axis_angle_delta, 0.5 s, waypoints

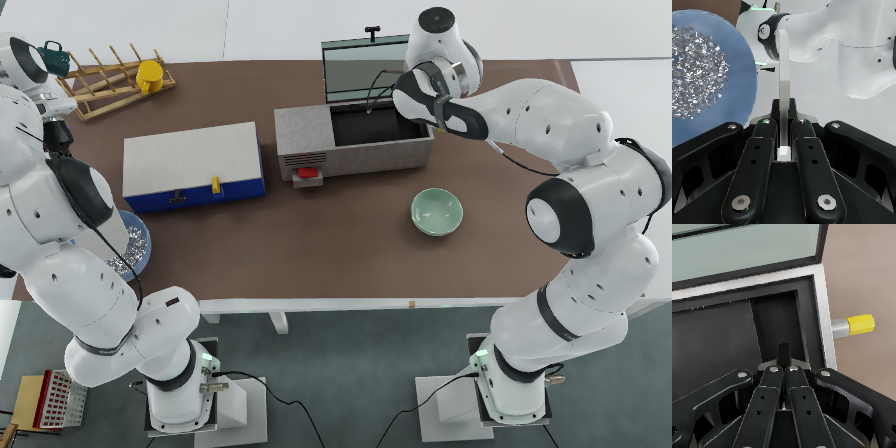R 592 -189 179, 21 -2 -98, -7 -100 0, 0. L 297 569 253, -76 -33 -57, -53 -20 82, 8. Camera -230 27 1163, 44 -1 -90, -2 -100 0

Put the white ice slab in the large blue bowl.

right position: 0.0 0.0 0.0; rotation: 0.18 0.91 0.37 0.3
left position: 0.1 2.1 -3.5; rotation: 0.32 0.40 -0.86 3.1; gripper: 0.0
